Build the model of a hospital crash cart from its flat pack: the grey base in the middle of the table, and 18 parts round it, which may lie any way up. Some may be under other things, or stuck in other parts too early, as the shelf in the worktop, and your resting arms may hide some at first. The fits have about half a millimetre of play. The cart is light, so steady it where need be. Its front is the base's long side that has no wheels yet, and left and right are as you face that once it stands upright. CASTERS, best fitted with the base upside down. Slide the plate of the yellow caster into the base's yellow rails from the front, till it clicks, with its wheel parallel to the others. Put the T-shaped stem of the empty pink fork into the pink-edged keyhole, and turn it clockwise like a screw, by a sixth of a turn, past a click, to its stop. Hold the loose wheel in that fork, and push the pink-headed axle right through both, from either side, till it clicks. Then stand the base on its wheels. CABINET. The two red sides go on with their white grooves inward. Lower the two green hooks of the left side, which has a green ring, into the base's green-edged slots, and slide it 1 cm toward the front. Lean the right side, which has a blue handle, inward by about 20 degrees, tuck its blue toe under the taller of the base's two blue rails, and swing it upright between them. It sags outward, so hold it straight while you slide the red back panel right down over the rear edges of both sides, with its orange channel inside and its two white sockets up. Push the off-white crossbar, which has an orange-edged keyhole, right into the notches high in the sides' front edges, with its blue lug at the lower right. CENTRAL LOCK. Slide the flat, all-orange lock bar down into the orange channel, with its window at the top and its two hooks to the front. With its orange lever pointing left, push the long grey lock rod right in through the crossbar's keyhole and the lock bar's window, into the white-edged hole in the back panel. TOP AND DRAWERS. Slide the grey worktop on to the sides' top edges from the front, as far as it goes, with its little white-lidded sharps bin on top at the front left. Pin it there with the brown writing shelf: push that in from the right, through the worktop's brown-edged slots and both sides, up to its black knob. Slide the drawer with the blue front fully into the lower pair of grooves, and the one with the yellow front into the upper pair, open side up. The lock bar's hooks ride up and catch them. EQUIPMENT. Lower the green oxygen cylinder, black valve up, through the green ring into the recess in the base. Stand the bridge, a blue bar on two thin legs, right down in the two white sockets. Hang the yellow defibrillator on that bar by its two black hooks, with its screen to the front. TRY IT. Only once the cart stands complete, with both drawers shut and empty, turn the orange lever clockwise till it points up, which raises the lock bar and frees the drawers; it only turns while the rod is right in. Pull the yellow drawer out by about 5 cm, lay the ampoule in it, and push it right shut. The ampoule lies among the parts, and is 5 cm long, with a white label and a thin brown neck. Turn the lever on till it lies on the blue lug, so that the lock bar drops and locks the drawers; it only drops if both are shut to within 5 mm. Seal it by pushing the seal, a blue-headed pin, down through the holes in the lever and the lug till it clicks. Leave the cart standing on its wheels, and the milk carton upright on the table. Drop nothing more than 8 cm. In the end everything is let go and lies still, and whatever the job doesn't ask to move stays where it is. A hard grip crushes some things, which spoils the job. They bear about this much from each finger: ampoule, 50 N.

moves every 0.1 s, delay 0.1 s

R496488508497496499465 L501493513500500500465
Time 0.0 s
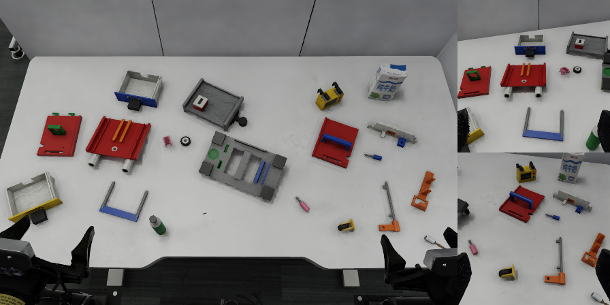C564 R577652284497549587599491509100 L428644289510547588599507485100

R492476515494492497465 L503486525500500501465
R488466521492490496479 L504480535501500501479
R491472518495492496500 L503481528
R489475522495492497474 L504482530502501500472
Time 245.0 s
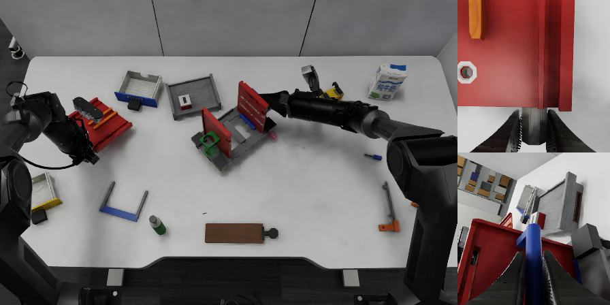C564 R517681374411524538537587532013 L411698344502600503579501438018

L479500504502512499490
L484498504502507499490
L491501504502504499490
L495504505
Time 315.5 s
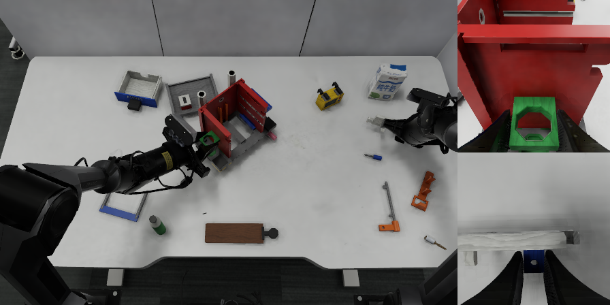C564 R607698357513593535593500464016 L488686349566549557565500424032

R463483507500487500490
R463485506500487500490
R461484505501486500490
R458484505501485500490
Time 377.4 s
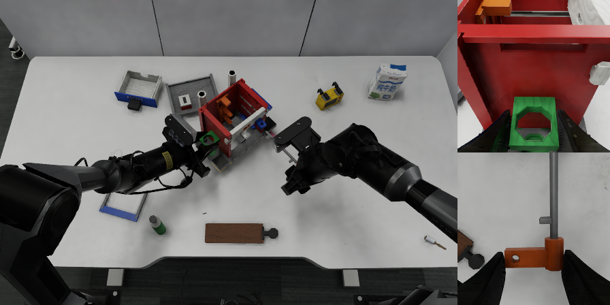C564 R534673321484596521578499563044 L488686349566549557565500424032

R487499505
R488500506
R488499506
R488499506501499501490
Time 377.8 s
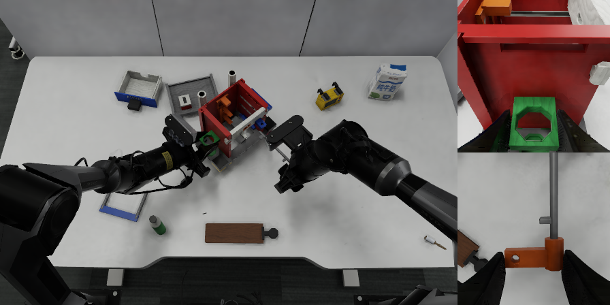C564 R531674322484597520577500564044 L488686349566549557565500424032

R488498506
R488498507
R489497507
R491496506
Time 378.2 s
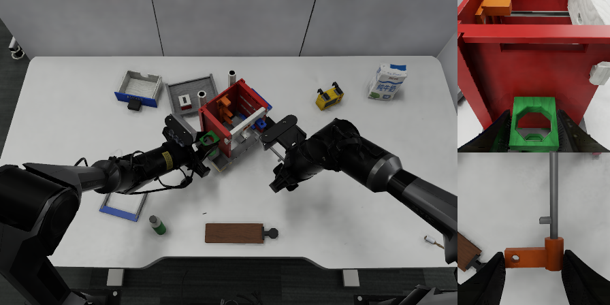C564 R529676323484597519576500564044 L488686349566549557565500424032

R493495505
R494494504
R494494504
R495496503
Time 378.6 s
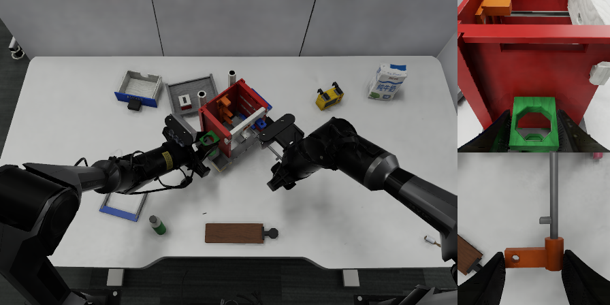C564 R528676324484597519577500564044 L488686349566549557565500424032

R497498502
hold
hold
hold
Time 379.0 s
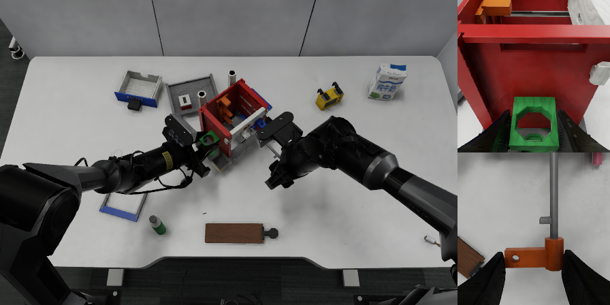C564 R527675324483596520577500564044 L488686349566549557565500424032

R500500501
R499500502
R498500503
R498500504
R498500503
R499499502500499500490
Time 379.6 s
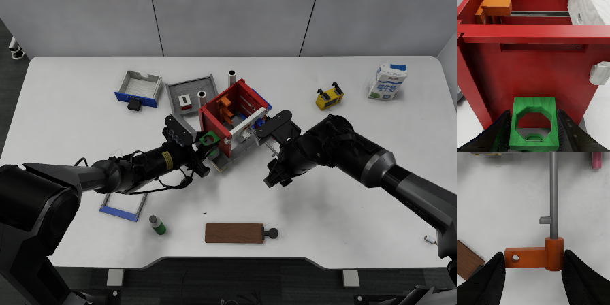C564 R526675326483596520577500564044 L488686349566549557565500424032

R499499501
R499500501
R499499501
R500498500500499500490
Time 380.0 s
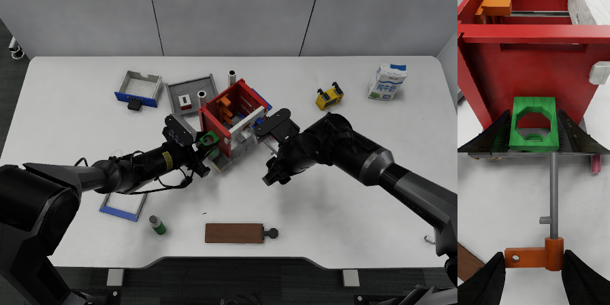C564 R526675326483596521577500564044 L488686349566549557565500424032

R501499501
R502500501
R500500500
R498501498
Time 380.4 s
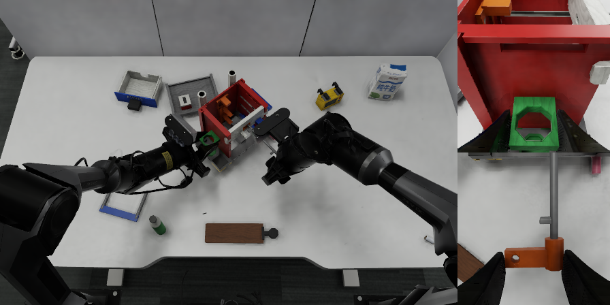C564 R526675327483596521576500565044 L488686349566549557565500424032

R498499499
R499497500
R500498501
R500499501
R500500502
R500500502
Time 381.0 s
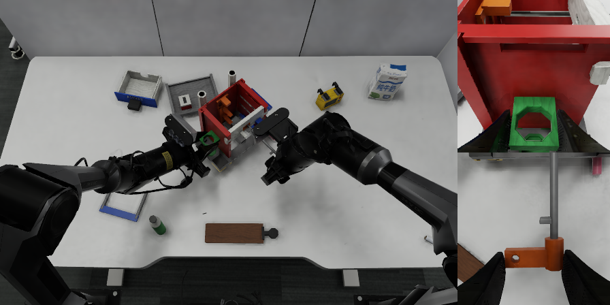C564 R525675327483596521576500565044 L488686349566549557565500424032

hold
hold
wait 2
R498498502
R496497504
